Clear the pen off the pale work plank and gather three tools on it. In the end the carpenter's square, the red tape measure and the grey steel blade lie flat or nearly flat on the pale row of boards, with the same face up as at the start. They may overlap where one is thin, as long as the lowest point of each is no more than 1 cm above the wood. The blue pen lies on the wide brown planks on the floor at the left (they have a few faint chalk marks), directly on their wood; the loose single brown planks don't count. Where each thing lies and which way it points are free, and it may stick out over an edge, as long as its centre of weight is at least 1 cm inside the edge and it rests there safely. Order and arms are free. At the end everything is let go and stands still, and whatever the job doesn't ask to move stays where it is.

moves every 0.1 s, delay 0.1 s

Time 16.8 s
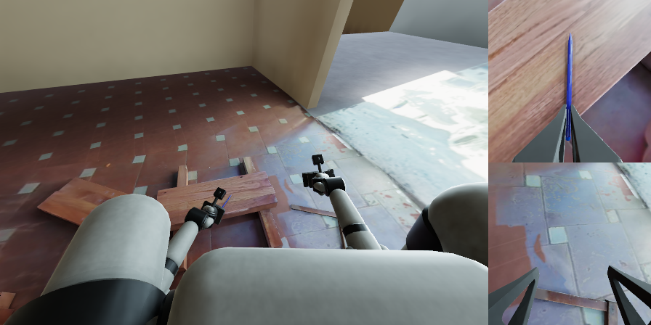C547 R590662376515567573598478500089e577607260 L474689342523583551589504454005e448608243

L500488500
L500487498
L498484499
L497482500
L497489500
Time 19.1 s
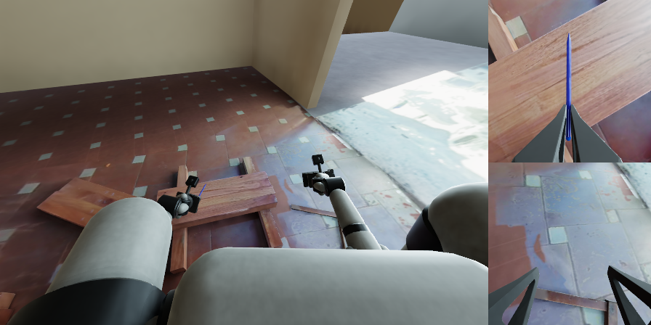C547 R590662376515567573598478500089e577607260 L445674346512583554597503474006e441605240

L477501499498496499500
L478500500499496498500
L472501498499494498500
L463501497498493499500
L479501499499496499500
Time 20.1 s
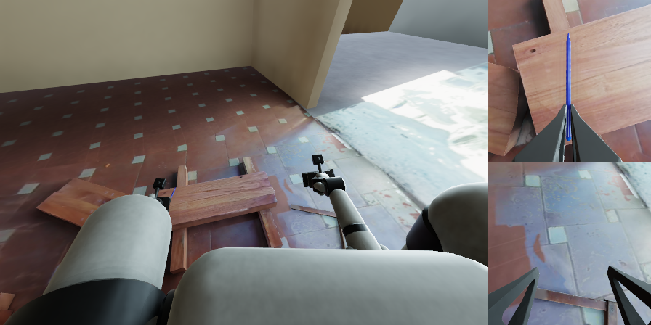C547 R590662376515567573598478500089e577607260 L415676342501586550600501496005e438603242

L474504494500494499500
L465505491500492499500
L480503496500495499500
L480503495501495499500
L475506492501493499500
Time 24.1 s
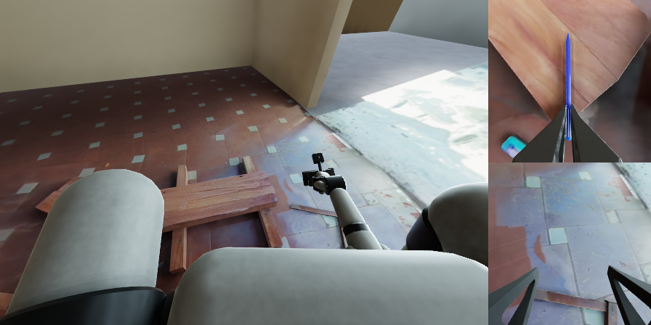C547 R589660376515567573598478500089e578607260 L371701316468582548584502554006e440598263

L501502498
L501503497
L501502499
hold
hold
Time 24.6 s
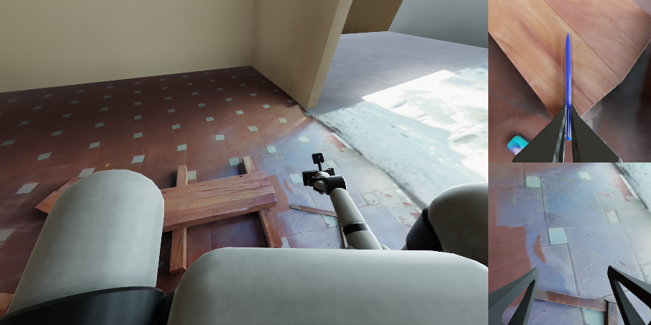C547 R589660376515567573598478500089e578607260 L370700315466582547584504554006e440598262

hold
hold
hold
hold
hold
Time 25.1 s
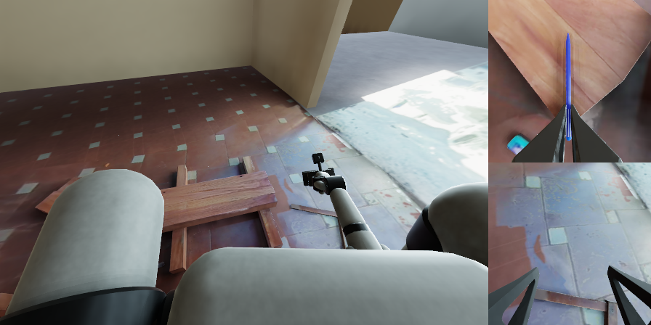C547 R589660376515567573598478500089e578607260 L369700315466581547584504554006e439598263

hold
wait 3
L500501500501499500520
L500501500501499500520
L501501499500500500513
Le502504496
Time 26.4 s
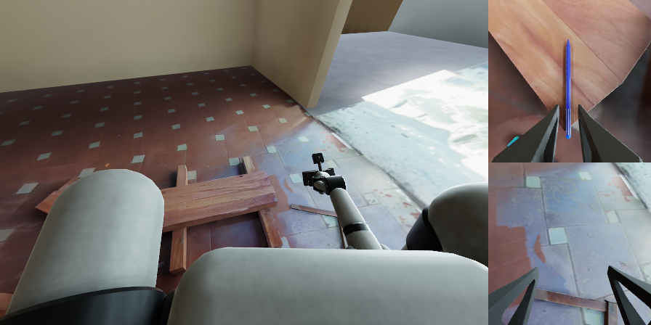C547 R589660376515567573598478500089e578607260 L369700316465581548584504554024e439598263

L501487481497503500519
L505498462492506498519
L508508452491506496527
L505507456493505496519
L506506462494505496510
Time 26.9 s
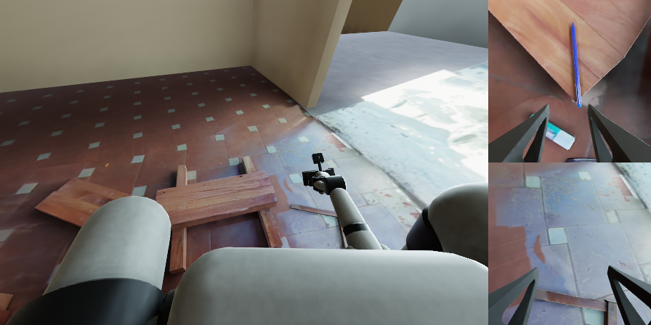C547 R589660376515567573598478500089e578607260 L371696304470585543588506548054e442606240

L504503476496503498500
L504503476496503498515
L508504470495505496515
L508504462495505496508
L505504472496503497500e504500482
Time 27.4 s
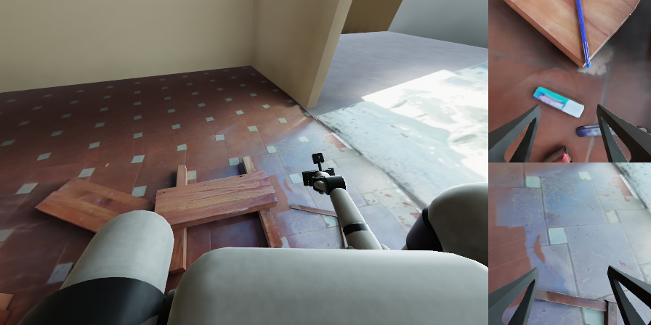C547 R589660376515567573598478500089e578607260 L374698290477590538591506541073e442606228

L508504474496503496514
L509501473496504496514
L512504463495504496508
L507504471496503497500
L508502474496503497500
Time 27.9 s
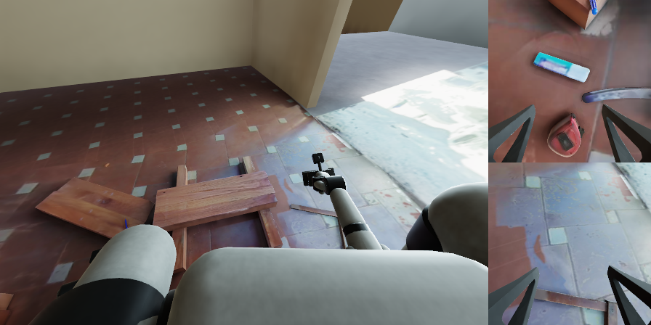C547 R589660376515567573598478500089e578607260 L378700274484594531594504535086e444604217

L508499476497504497500
L509500473497504498500
L509503474497503498500
L506501485498502498500
L503499491499502499500e508503496
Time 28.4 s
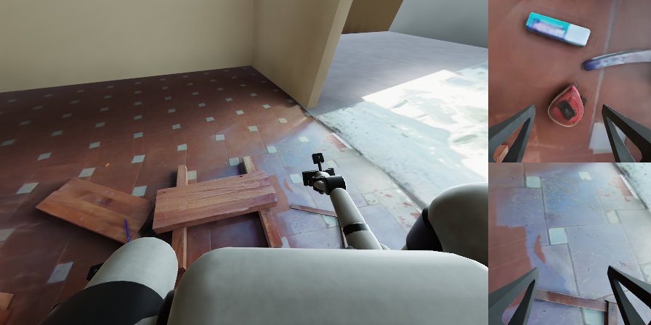C547 R589660376515567573598478500089e578607260 L382701262489596526595503531086e445602209

L503498494499502499500e509504497
L506501493499501499500
L506501494499502499500
L505501491
L505501492499502499500
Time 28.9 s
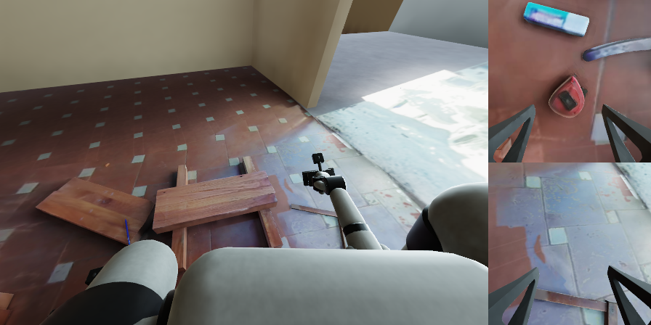C547 R589660376515567573598478500089e578607260 L383700258490596525596503528086e447603207

L504500494e508504498
L503500495499502499500e510505500
L503500499
L501499503
L499498505
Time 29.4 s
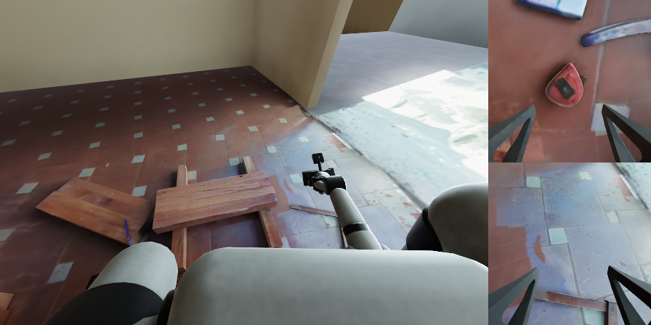C547 R589660376515567573598478500089e578607260 L385701254491597522597503526086e450603205

L499498503
L499499503
L499499503
L500499502
hold
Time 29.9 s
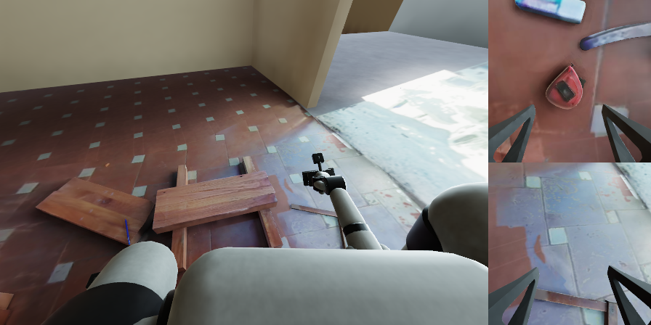C547 R589660376515567573598478500089e578607260 L385701255492597523597502525086e450603206

hold
L501501499
L501501499
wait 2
L498502501500501500500
L497504502500503500500
L495507503500505501500
L495510504500505501500
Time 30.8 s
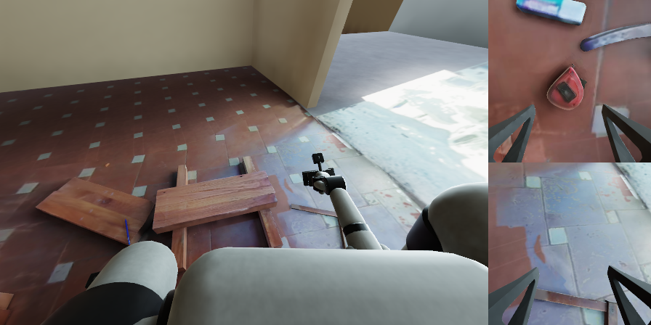C547 R589660376515567573598478500089e578607260 L384701256492597523597502525086e450603206

L496514505499505501500e498506515
L495517505499505501500e498507518
L499519506
L502521503
L500517501
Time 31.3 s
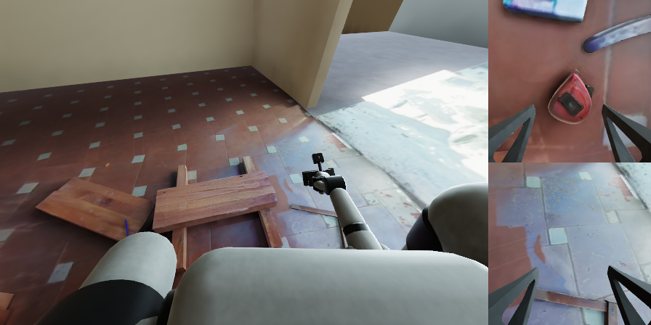C547 R589660376515567573598478500089e578607260 L382708257493597523598504517086e447605213

L499515502
L498508503501500501460
L499503502501500501460
L498501501500500501460
L499501501500500501460
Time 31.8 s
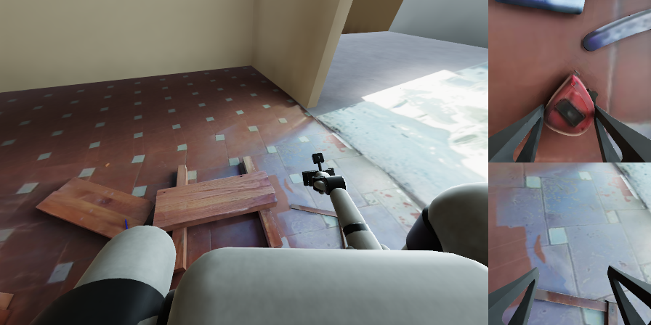C547 R589660376515567573598478500089e578607260 L382713257493597523598503517062e446606217

L498501501500500501460
L498501501500500501460
L499498501
L500494501
L500488501
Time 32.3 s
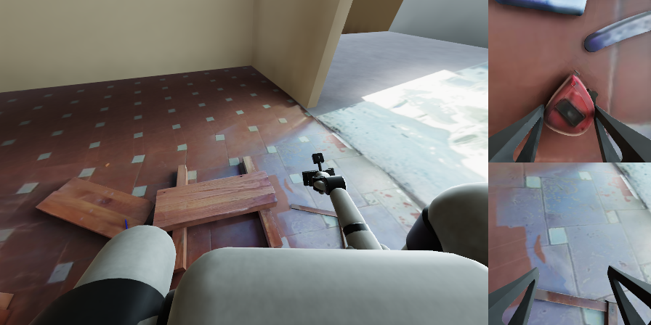C547 R589660376515567573598478500089e578607260 L382712258493597523599503517062e447606217

L499485498
L499484497
L502483497e510501488
L501490498e509502493
L502498498
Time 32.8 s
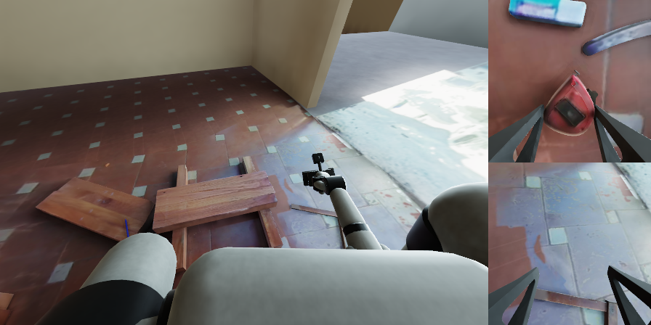C547 R589660376515567573598478500089e578607260 L381704258491597523598505517062e449605212

L503501498
L502501498
L502501499
L502501499
hold
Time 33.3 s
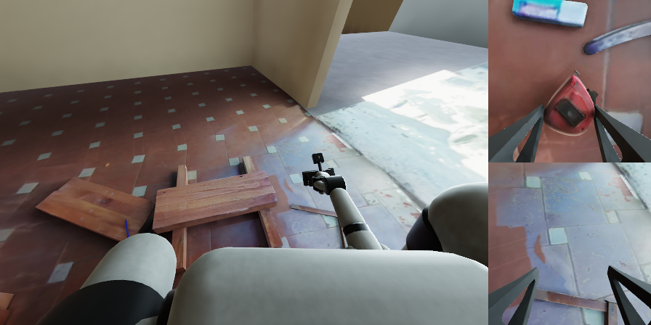C547 R589660376515567573598478500089e578607260 L381704257491597523598505517062e450605211

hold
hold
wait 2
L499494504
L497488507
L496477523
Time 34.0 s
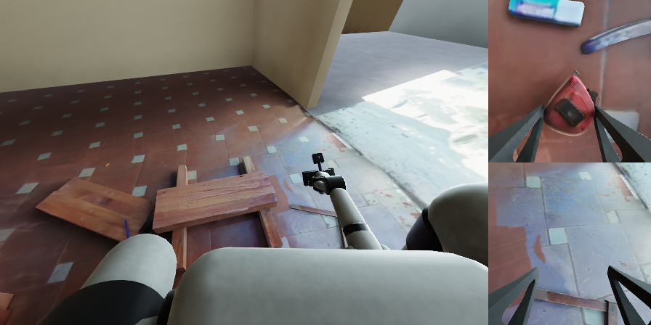C547 R589660376515567573598478500089e578607260 L382704257493597522598504517062e450605211

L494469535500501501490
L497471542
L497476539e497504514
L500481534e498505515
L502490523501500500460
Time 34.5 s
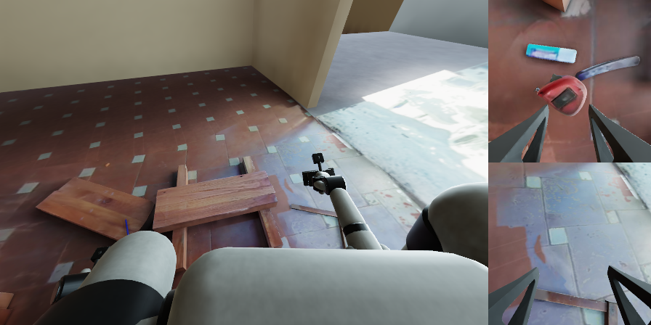C547 R589660376515567573598478500089e578607260 L382690273492597522599504516041e447605214

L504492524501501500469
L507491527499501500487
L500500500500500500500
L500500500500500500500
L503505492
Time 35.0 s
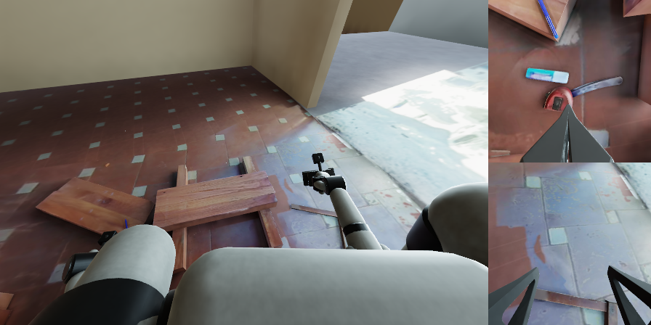C547 R589660376515567573598478500089e578607260 L383686283492597523599504515000e446606218

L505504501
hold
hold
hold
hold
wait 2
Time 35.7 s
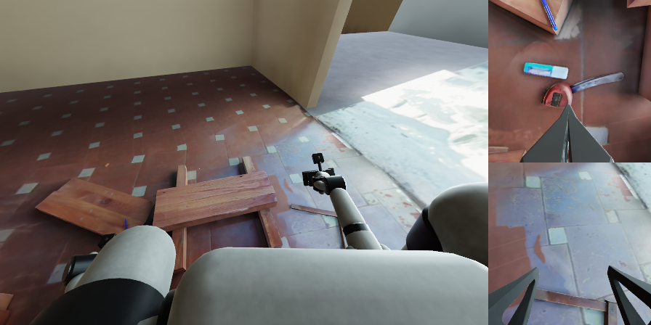C547 R589660376515567573598478500089e578607260 L384687281493597522599503516000e446606217

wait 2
L500501499499502501500
L500502499499505502500
L499503498497511504516
L498504497496516505516
L497504497495518505527
L495504497495519506516
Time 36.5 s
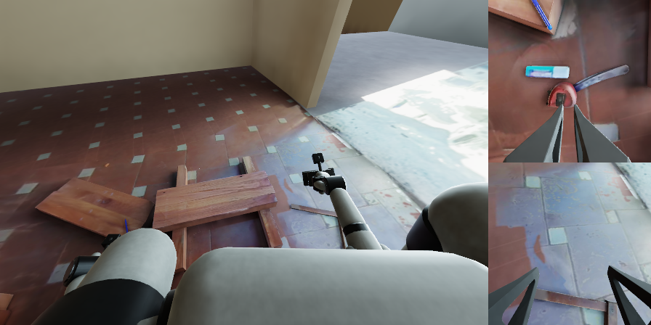C547 R589660376515567573598478500089e578607260 L384688281492598520600508504013e444604215

L496505496494519506520
L497507493494519505513
L497508492494519505518
L496508492493518505512e494495496
L496507493493518504517e494496498
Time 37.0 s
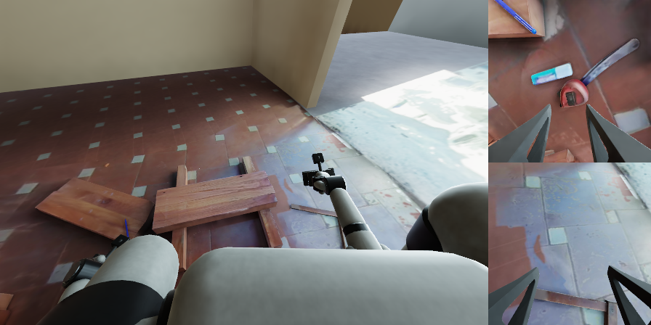C547 R589660376515567573598478500089e578607260 L382690280487598514593517468047e437599212

L498507494494518503512
L497508494494519504517
L498509493493519504512
L497509493493519504514
L496508495494519504509
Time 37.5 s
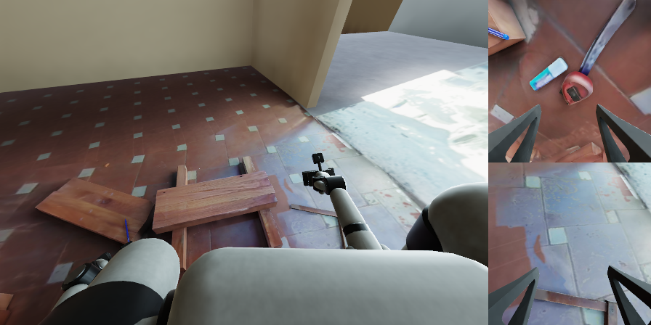C547 R589660376515567573598478500089e578607260 L381693277485599507577516438073e433595213

L496508494494519503505
L497509494493519503500e493496505
L497509496494517503500e495498507
L500510498495514501500
L500508500496512500500
